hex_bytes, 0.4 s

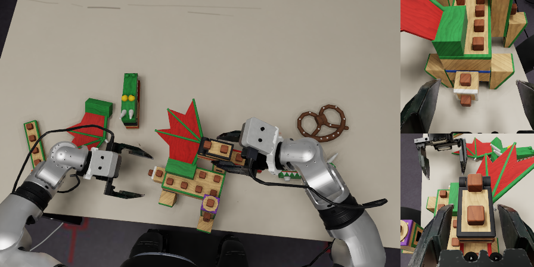R 36 707 190, -84 49 22, 26 3 96, 45. L -121 818 163, 88 46 -13, -20 10 -98, 77. Camera 919, 0 95 30, 100 0 0

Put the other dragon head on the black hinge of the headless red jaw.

8A081E6AD7CF74B8367298537E77D685188E7E50E7
